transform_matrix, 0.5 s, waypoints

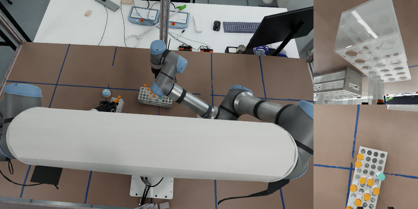R 513 10 301, 0 0 -100, -99 -11 0, 36. L 412 286 136, 69 -47 -55, 55 83 -1, 15. Camera -151 -27 1394, 42 3 -91, 7 -100 0
right matrix: 0.114 -0.993 -0.005 0.513 -0.993 -0.114 -0.001 0.010 0.000 0.005 -1.000 0.301; gripper: 0.036
left matrix: -0.463 0.551 0.694 0.412 0.295 0.834 -0.466 0.286 -0.836 -0.011 -0.549 0.136; gripper: 0.015

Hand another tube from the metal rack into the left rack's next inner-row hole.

right matrix: -0.227 -0.973 0.032 0.508 -0.963 0.230 0.141 0.006 -0.144 0.002 -0.990 0.286
left matrix: -0.463 0.551 0.694 0.413 0.296 0.834 -0.465 0.286 -0.836 -0.010 -0.549 0.117; gripper: 0.000
